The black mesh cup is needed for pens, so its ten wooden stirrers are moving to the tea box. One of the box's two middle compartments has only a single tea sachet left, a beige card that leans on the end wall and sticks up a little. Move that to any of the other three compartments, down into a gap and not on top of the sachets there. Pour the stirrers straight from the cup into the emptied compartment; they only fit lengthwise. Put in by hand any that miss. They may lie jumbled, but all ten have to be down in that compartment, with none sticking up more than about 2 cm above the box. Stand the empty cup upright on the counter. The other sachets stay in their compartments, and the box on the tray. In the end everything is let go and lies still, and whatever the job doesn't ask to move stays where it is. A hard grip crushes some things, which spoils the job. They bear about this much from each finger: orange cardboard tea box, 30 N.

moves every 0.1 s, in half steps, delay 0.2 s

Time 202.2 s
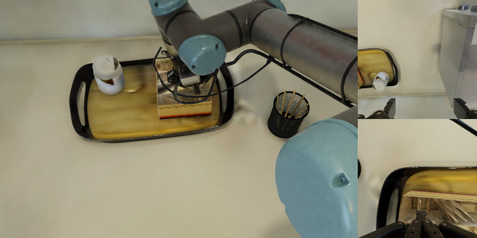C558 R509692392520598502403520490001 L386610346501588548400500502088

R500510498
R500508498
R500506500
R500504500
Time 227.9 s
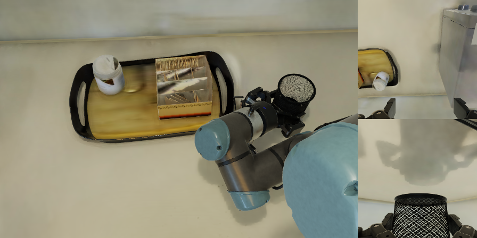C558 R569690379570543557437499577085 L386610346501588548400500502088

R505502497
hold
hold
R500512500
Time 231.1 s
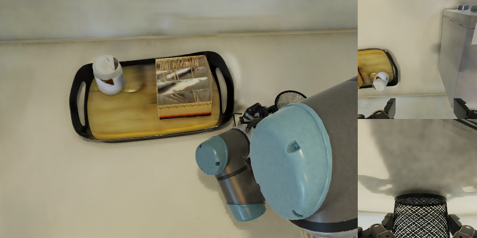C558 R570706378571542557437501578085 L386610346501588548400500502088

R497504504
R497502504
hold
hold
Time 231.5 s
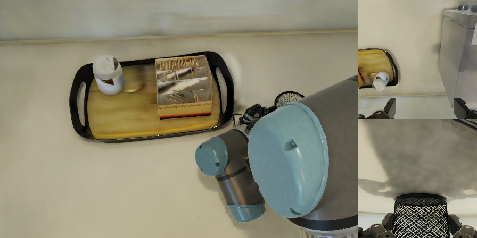C558 R570707378571542557437501578085 L386610346501588548400500502088

hold
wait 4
R500500498500500500514
hold
hold
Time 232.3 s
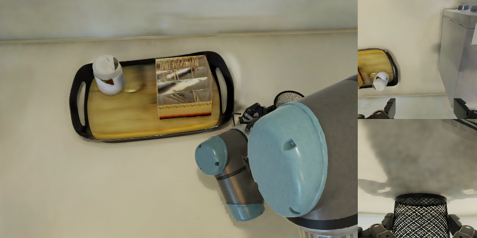C558 R570707378571542557437500578085 L386610346501588548400500502088

hold
hold
hold
hold
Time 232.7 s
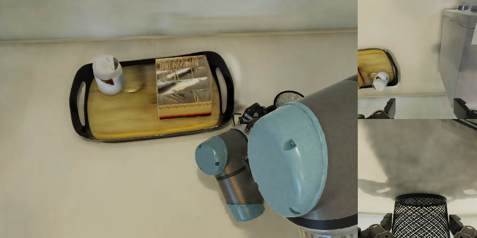C558 R570707378571542557437500578087 L386610346501588548400500502088

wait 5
R496496499
R494492497
R485476490
R477460482
R464428470
R453402462
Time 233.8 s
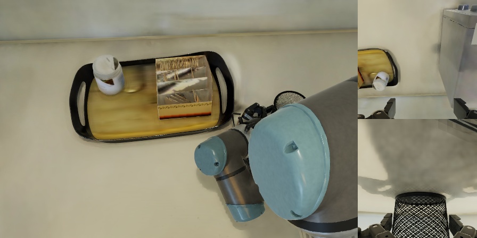C558 R569706378571542557437500578087 L386610346501588548400500502088

R446378455
R441364450
R447374453
R454390458
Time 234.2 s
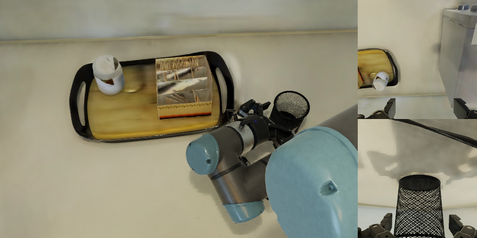C558 R564695374571542557437500578087 L386610346501588548400500502088

R468422471
R478450482
R487472490
R495486495
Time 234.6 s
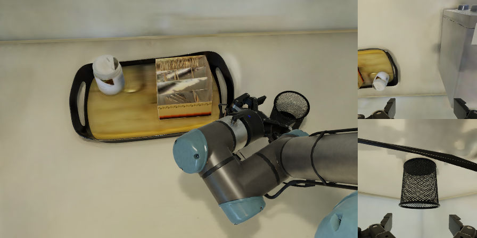C558 R559683369571542557437500578087 L386610346501588548400500502088

R496494499
R498496500
hold
hold
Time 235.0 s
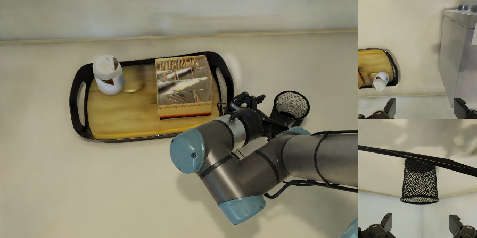C558 R558679368571542557437500578087 L386610346501588548400500502088

hold
hold
hold
hold
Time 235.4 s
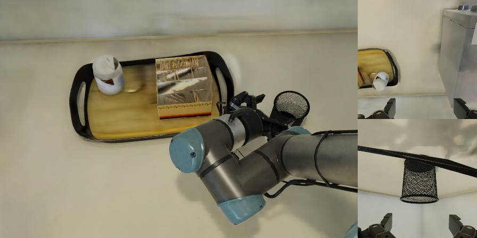C558 R557679368571542557437500578087 L386610346501588548400500502088

hold
hold
hold
hold
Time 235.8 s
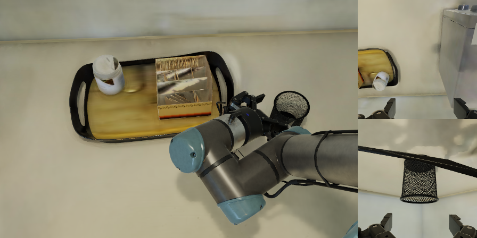C558 R557679368571542557437500578087 L386610346501588548400500502088

hold
hold
hold
hold
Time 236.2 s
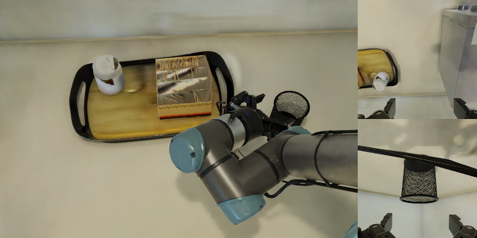C558 R557679368571542557437500578087 L386610346501588548400500502088

hold
hold
hold
hold
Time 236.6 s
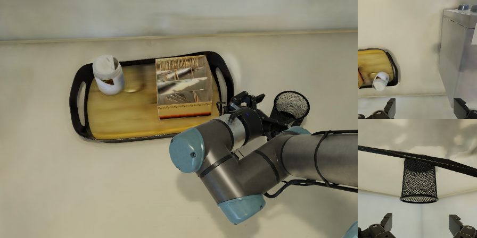C558 R557679368571542557437500578087 L386610346501588548400500502088

done
